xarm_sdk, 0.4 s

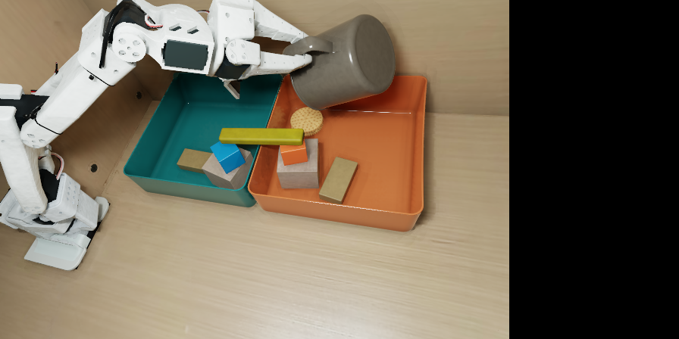R 321 166 180, 77 38 -52, -12 88 46, 11. Camera 403 -91 402, -34 47 -82, 93 26 -24
arm.set_servo_cartesian([321.3, 165.6, 180.2, 138.2, 46.1, 154.9])
arm.set_gripper_position(82)

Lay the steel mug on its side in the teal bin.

arm.set_servo_cartesian([243.3, 165.9, 201.3, 145.8, 37.4, 163.6])
arm.set_gripper_position(0)
